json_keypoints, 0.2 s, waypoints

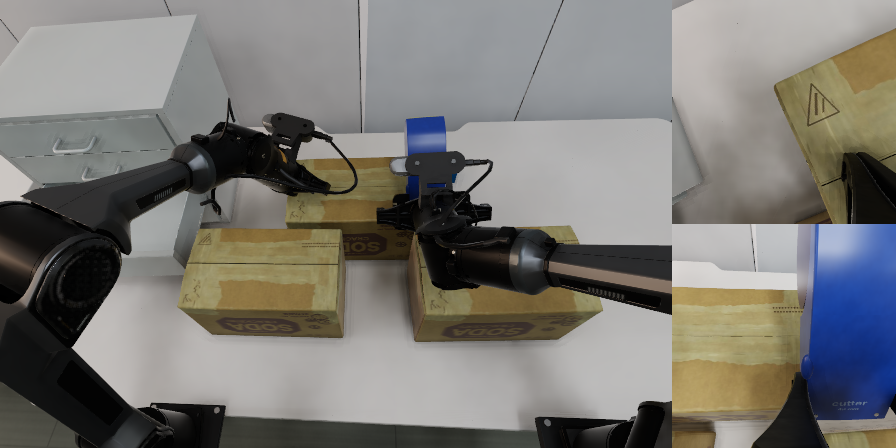R 343 -88 207, 76 -4 -65, -1 -100 5, 58. L 413 131 169, 42 -17 -89, -38 -93 -1, 0. Camera -11 9 705, 53 8 -84, 3 -100 -8
{"right": {"points": [251.5, -83.2, 284.5, 343.3, -49.1, 205.0, 342.7, -126.8, 209.1]}, "left": {"points": [362.3, 151.7, 275.8, 409.4, 122.2, 169.0, 417.0, 140.7, 169.1]}}

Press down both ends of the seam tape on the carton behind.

{"right": {"points": [250.8, -82.4, 284.9, 342.9, -67.2, 207.2, 342.9, -104.5, 208.9]}, "left": {"points": [362.1, 153.7, 274.9, 407.9, 124.6, 167.4, 415.4, 143.1, 167.4]}}
